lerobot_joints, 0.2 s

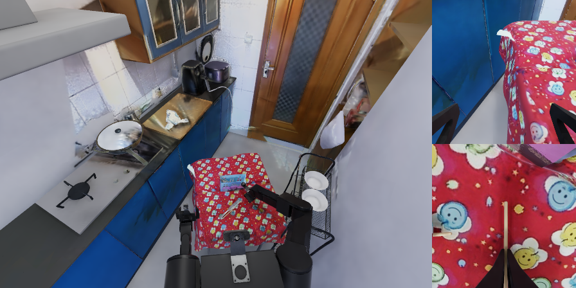R joints -57 33 86 -68 -71 -4 56, 514 -194 13, 16 11 -98, 56 -83 0, 3. L joints -5 -6 1 104 6 1 -33, 438 241 97, 92 2 -39, 2 -100 0, 99. Camera -116 79 1253, 70 -4 -71, -7 -100 -1
{"right_j1.pos": -57.2, "right_j2.pos": 32.7, "right_j3.pos": 86.2, "right_j4.pos": -68.0, "right_j5.pos": -70.7, "right_j6.pos": -4.3, "right_j7.pos": 56.1, "right_grip.pos": 3, "left_j1.pos": -4.7, "left_j2.pos": -5.9, "left_j3.pos": 0.9, "left_j4.pos": 104.3, "left_j5.pos": 5.9, "left_j6.pos": 1.1, "left_j7.pos": -32.7, "left_grip.pos": 99}

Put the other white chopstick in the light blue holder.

{"right_j1.pos": -57.4, "right_j2.pos": 33.5, "right_j3.pos": 86.2, "right_j4.pos": -68.9, "right_j5.pos": -70.5, "right_j6.pos": -4.7, "right_j7.pos": 56.4, "right_grip.pos": 0, "left_j1.pos": -4.5, "left_j2.pos": -6.0, "left_j3.pos": 1.0, "left_j4.pos": 104.6, "left_j5.pos": 5.9, "left_j6.pos": 1.1, "left_j7.pos": -33.2, "left_grip.pos": 99}
